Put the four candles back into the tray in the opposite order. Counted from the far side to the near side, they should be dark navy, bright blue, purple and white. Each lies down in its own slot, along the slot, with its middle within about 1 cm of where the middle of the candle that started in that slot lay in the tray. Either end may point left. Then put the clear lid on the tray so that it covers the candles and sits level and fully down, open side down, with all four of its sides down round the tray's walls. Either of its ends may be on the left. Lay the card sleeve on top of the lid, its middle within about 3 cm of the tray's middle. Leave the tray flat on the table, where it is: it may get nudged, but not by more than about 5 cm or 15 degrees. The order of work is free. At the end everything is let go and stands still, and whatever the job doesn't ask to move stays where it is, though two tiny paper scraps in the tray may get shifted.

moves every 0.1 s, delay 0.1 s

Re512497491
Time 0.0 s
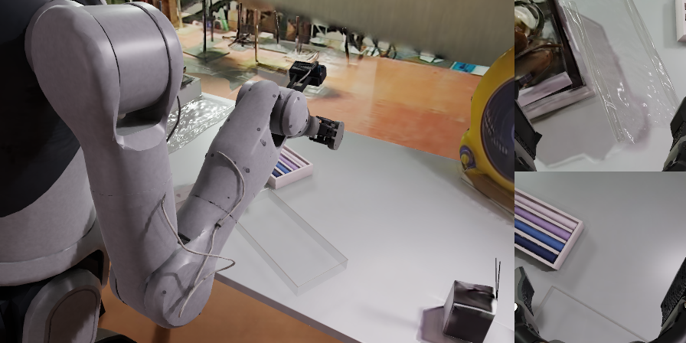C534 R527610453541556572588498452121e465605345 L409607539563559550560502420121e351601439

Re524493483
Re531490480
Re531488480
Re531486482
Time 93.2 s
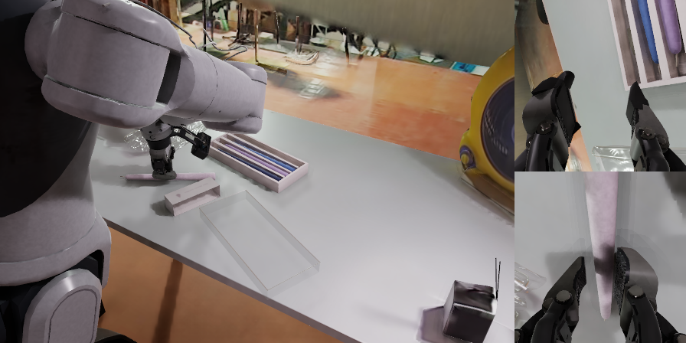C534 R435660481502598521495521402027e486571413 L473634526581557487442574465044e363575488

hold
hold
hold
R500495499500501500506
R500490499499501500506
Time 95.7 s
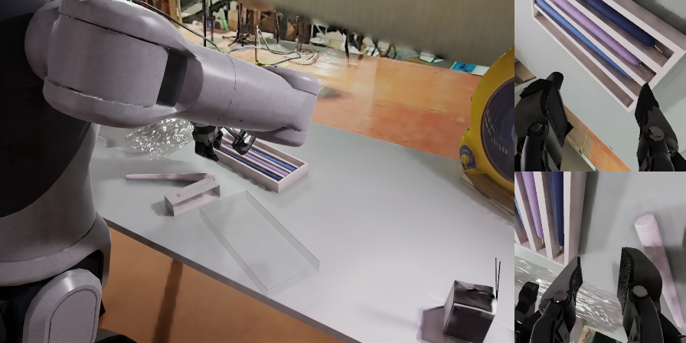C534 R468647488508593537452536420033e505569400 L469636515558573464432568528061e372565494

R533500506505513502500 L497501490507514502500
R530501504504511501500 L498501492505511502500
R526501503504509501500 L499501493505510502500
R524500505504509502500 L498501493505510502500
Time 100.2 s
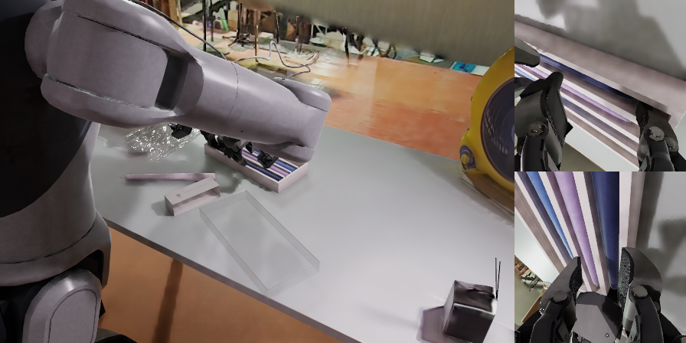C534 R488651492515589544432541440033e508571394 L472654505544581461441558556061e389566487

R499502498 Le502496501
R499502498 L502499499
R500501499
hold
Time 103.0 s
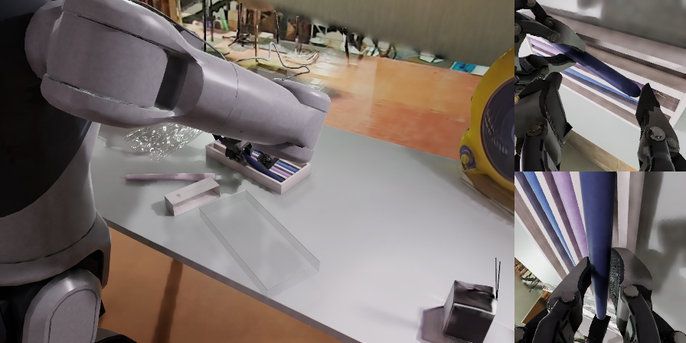C534 R488652491516589543432542440017e508572394 L474640502544581460441559555062e381559494

R499496502498500498490 L487488513
R500495502496500496490 L490487512
R499493503497500496490 L493487508
R499493503498500497490 L493490507
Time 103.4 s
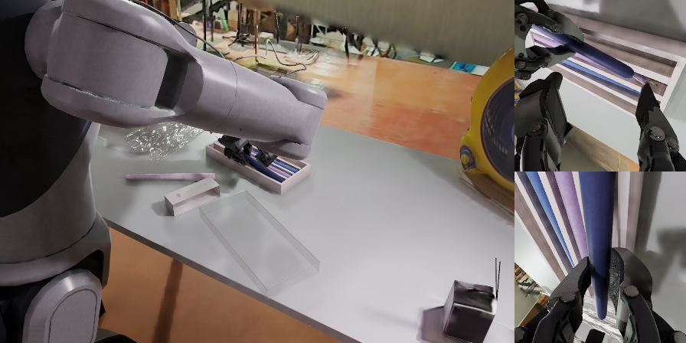C534 R487651491519590540433541438017e506571396 L470636506544580460441559555062e378557496

R500495502498500497490 L494492507
R501495503498500497490 L495493506
R500496502 L496495505
R500494503497500497490 L497497504
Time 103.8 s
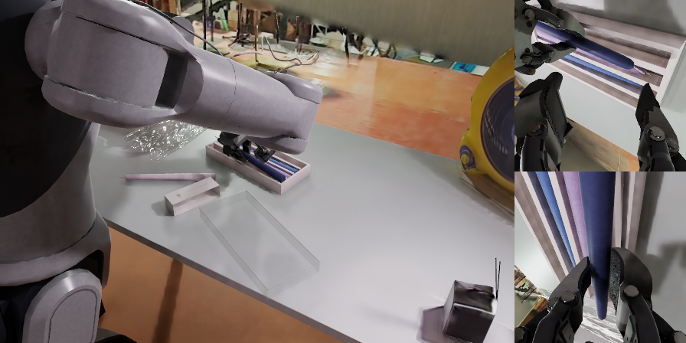C534 R487650491522590537435542437017e505570398 L469633507544580460441559555062e376556497

R500492502495500494490 L498500503
R499489504495500493490 L498500503
R498492504497499496490 L498500503
R499495503 L498500503
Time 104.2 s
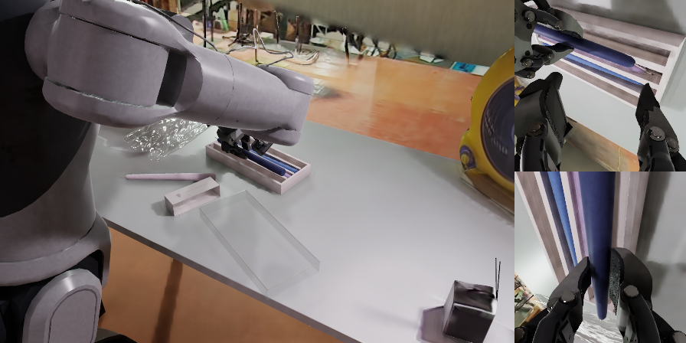C534 R487648492529591531438542434017e503569402 L469633507544580460441559555062e375556497

R501498502 L498501503
R501498501 L499501502
R501498501 L499500502
R501498501 L499500502
R501498501 L499501502
R501498501 L499501502
R500498501
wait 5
R510500512
R520501523
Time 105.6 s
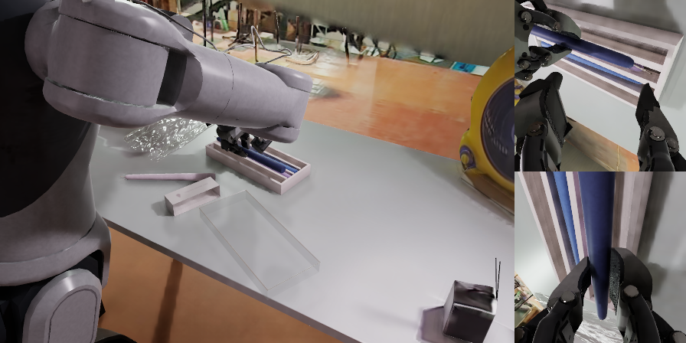C534 R488648493529591531438542433017e502568404 L469633508544581461441559555062e375556497

R519500521
R517500520
R516501522
R518500521
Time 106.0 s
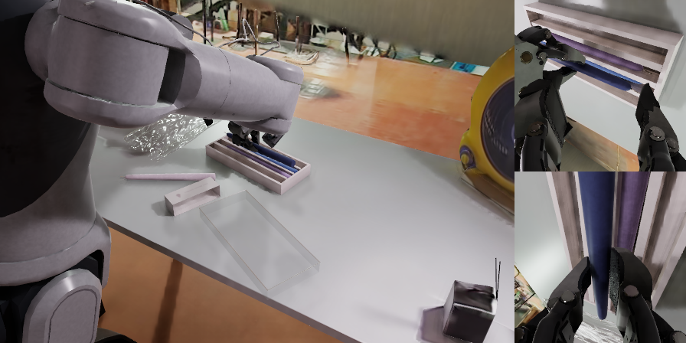C534 R495649500528591531438542433017e499567408 L469633508544581461441559555062e375556497

R513503517
R510506513
R508506510
R507506508
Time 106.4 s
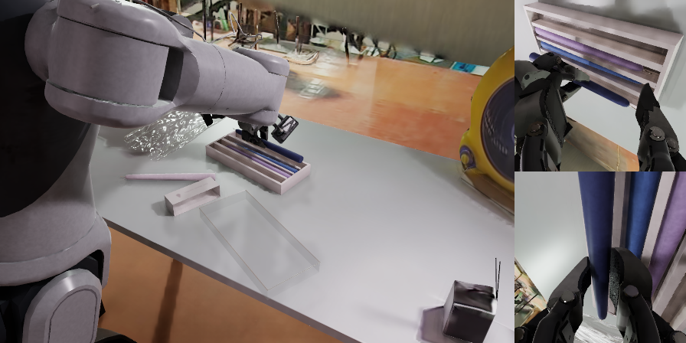C534 R501650507528591531438542434017e493566413 L469633508544581461441559555062e375556497

R504504505
R501504502
R500505501
R500504500499500499514
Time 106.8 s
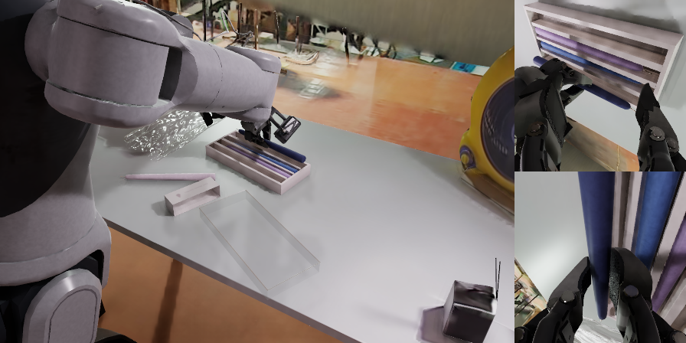C534 R502652509529591531438542434017e490566414 L469633508544581461441559555062e375556497

R500502499499500499512
R499501500500500500510
hold
hold
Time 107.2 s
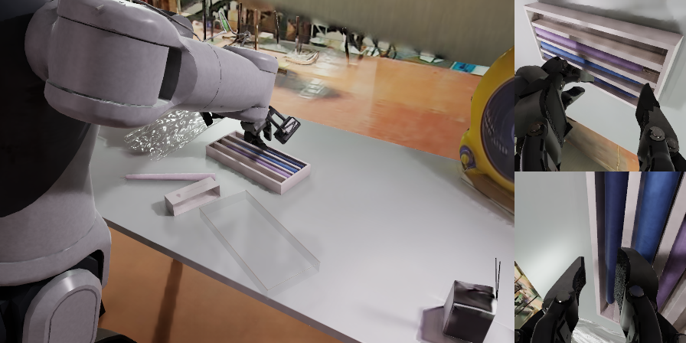C534 R502652509529591530438542434027e490566415 L469633508544581461441559555062e375556497

hold
hold
R500496499500500500507
R501490500500500500507
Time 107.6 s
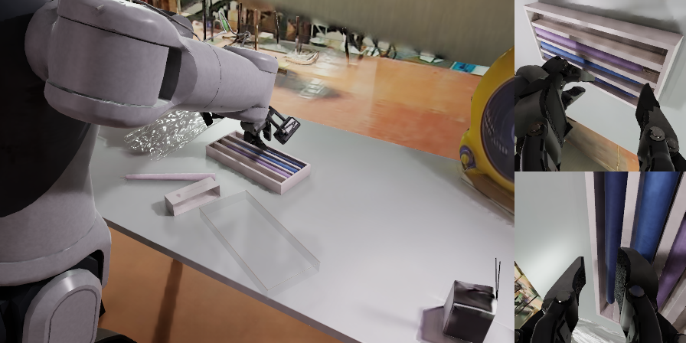C534 R502652509529591530438542434028e490566415 L469633508544581461441559555062e375556497

R501492500
R501496501
hold
hold
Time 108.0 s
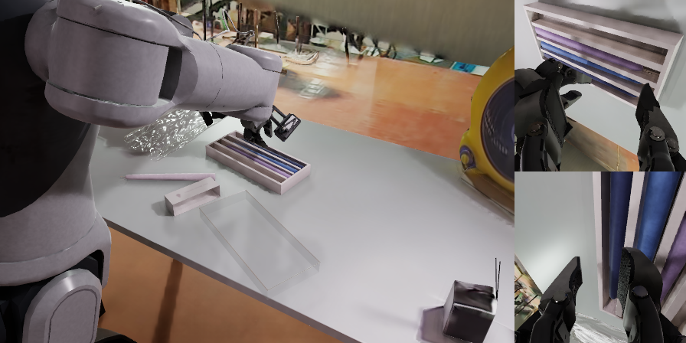C534 R502650509529591531438542434034e492565414 L469633508544581461441559555062e375555497

hold
R488497495499496500506 L489495509
R477494489497493501506 L479489518
R475494489497492501500 L478488522
R475496488497491501500 L490492512
R470499486497490501500 L499496502
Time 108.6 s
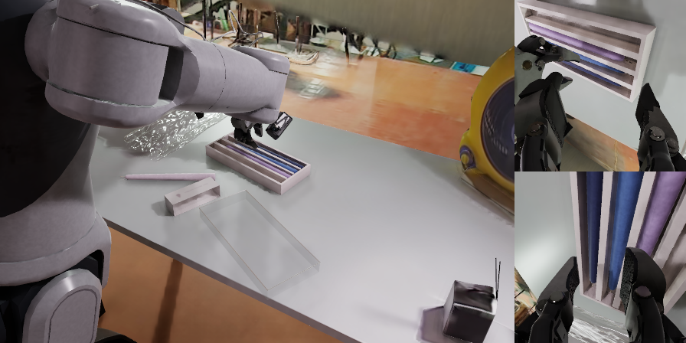C534 R493648505525592530444539427039e494565412 L462630514544581461440559555062e371554499

R470501486497491501500 L501498499
R469502486497491502500 L501498499
R467502484496490502500
R470501485496490501500
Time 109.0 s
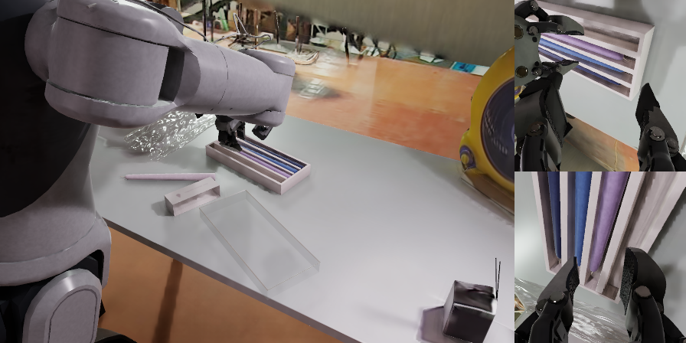C534 R479648499519594528454534418039e496565410 L461630514544581461440559555062e371554499

R469501485497490501500
R468501485496490502500
R469502485496490502500
R469501486497490501500e495507499
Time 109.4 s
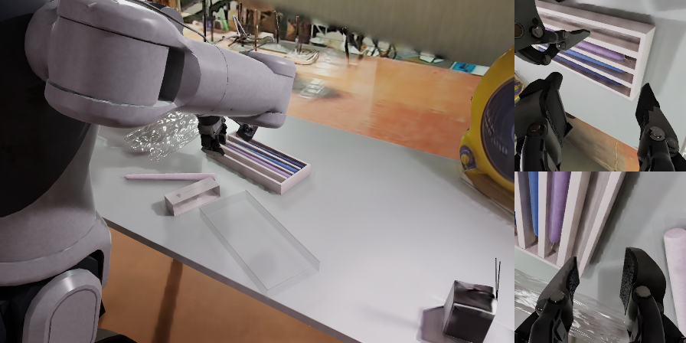C534 R467648494513596526465529411039e496566410 L461629514544581461440559555062e370553499

R465501484497489501500e494508500
R466501486497491502500
R467501486496491502500
R466501485496490502500
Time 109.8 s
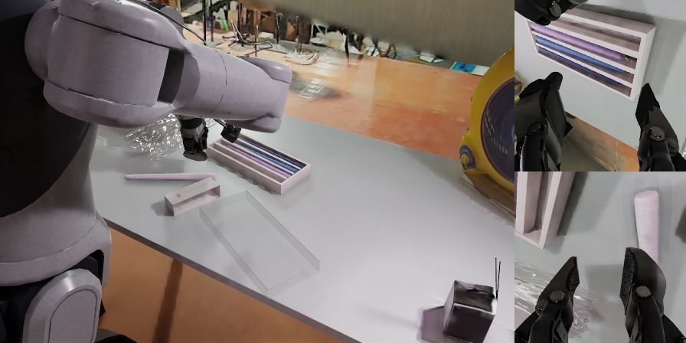C534 R455649488508597523477524406039e494568410 L462629514544581461441559555062e370553499

R467501486497490501500
R472500488497491501500
R477500490498493501500
R482500492499495501500
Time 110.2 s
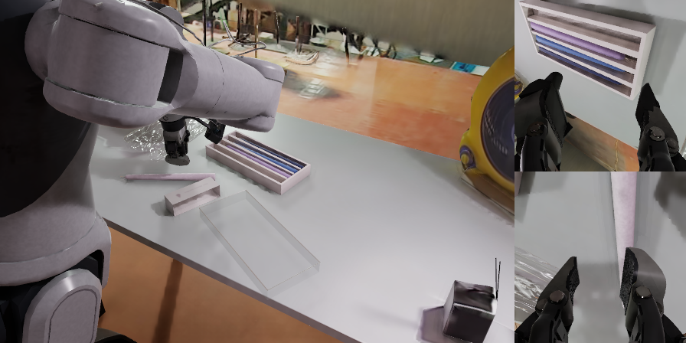C534 R445649484504598520487520403039e492569412 L462629514544581461441559555062e370553499

R486501493498495501500
R488501494498496500500
R490500496
R492501496499498500500e498494505
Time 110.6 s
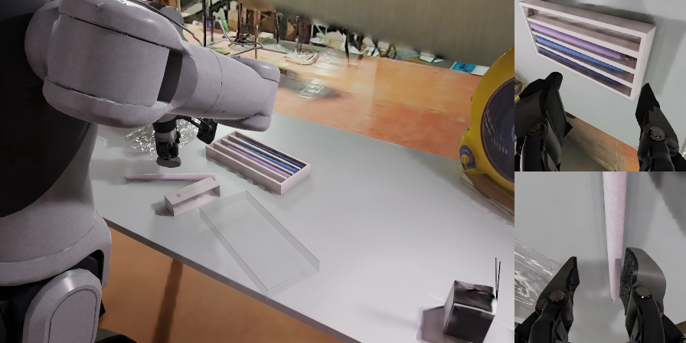C534 R439649482503598518492518402039e490569413 L462629514544581461441559555062e370553499

R492501497499497501500e499493505
R495499499
R498501500
R499505499
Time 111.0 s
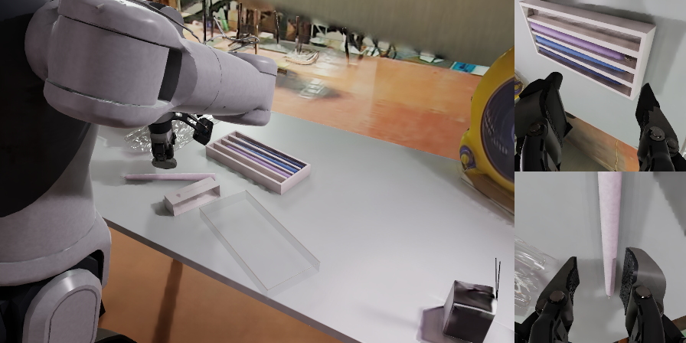C534 R437649481501599517494517402039e490568414 L462629514544581461441559555062e370553499

R499504500
R499502499
hold
hold
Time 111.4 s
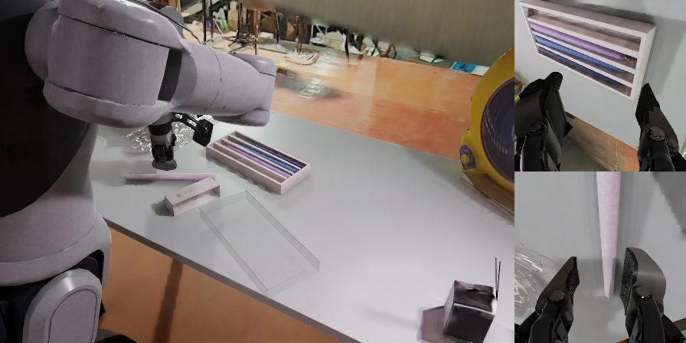C534 R437650481501599517495517402039e489568413 L462629514544581461441559555062e370553499

R499510499
R498519499500498500500
R498524497
R498523497
R499516498
